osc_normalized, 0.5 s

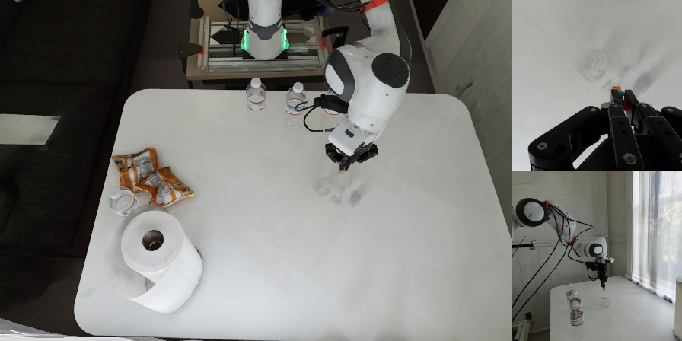R 589 201 144, 3 -1 -100, 2 100 -1, 11. Camera 1000 -37 924, -45 0 -89, 1 100 0

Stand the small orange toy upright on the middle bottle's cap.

[-0.628, -0.333, 0.475, -0.003, 0.000, 0.003, 1.00]
